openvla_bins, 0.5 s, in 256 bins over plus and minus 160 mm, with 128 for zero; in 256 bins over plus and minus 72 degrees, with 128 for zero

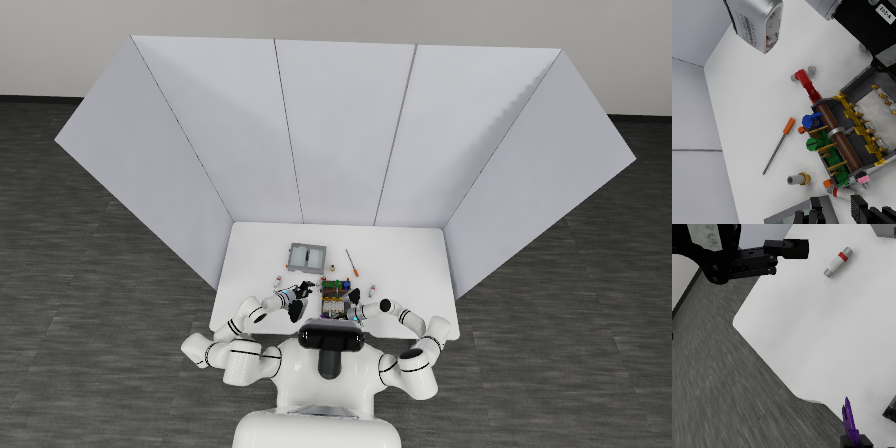R -42 437 1365, -78 34 53, 50 -17 85, 7. L -112 281 1325, 52 -6 85, -34 90 27, 30. Camera 1504, 1 -50 -87

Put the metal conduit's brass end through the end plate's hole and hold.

153 135 129 64 151 181 0 161 87 165 159 104 182 128
